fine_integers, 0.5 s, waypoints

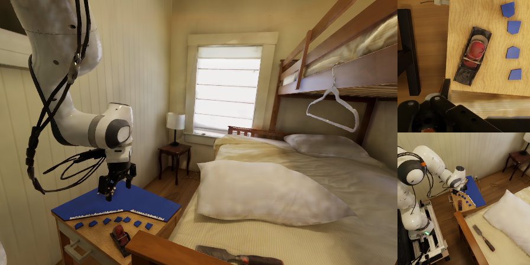R 405 190 140, -2 5 -100, 100 2 -2, 88. Camera 15 -280 538, 90 37 -24, 39 -92 7
40545,19048,14039,-21683,-22073,-367,8814

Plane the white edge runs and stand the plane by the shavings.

38892,17738,7603,-25627,-18217,59,8816
